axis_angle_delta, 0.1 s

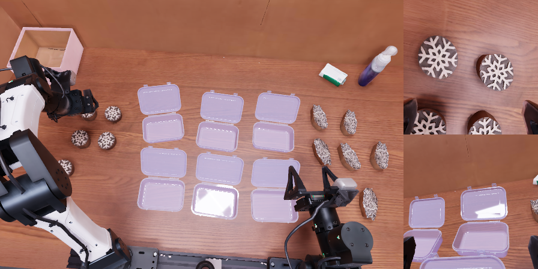R 237 -220 191, 98 17 -11, 14 -97 -21, 91. L 412 434 120, 42 -11 -90, 18 -96 20, 85. Camera 44 42 803, 41 2 -91, 8 -100 1

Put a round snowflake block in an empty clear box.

right position: 0.0 0.0 0.0
left position: 2.9 2.4 -0.4; rotation: 0.67 0.47 -0.57 11.4; gripper: 8.4
